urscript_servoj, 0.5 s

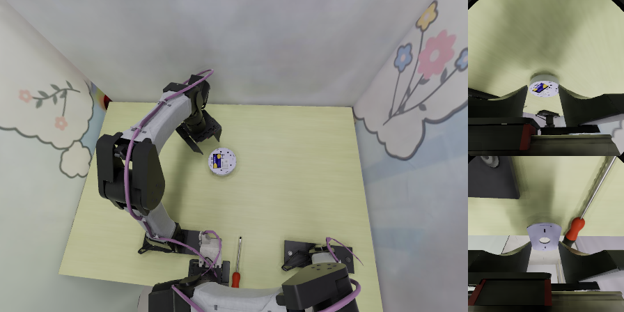R joints 104 109 74 -57 -1 101, -118 89 45, -1 -3 -100, 6 -100 3, 61. L joints -8 111 84 -63 0 -54, 329 157 71, -1 1 -100, 72 -70 -1, 71. Camera 64 9 736, 32 8 -94, 10 -99 -5
servoj([1.8145, 1.8959, 1.2913, -0.9985, -0.0180, 1.7579]) # right
rq_move(76) # right
servoj([-0.1382, 1.9379, 1.4583, -1.1032, -0.0030, -0.9377]) # left
rq_move(47) # left

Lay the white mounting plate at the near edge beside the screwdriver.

servoj([1.8296, 1.9585, 1.2481, -0.8759, -0.0059, 1.8336]) # right
rq_move(114) # right
servoj([-0.1385, 1.9384, 1.4552, -1.1024, -0.0030, -0.9377]) # left
rq_move(50) # left
